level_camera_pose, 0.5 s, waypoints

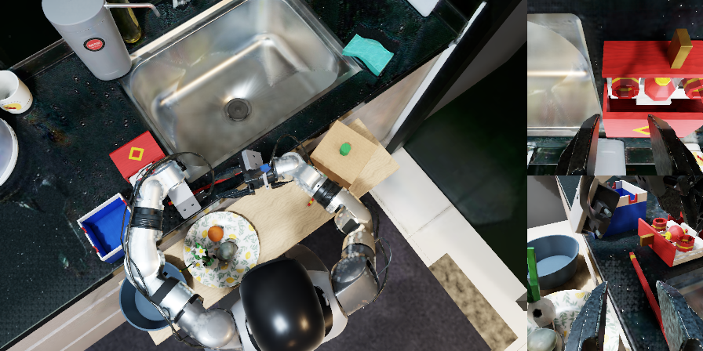R -103 1003 293, -96 11 -24, -24 5 97, 38. L -237 1003 339, -27 88 40, -82 0 -57, 37. Camera 1070, 0 95 30, 100 0 0
R474751323404511476476505597038 L441751335473588540418500443037

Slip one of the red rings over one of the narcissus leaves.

R472745329403500474474502597038 L441751335472587540418500443038
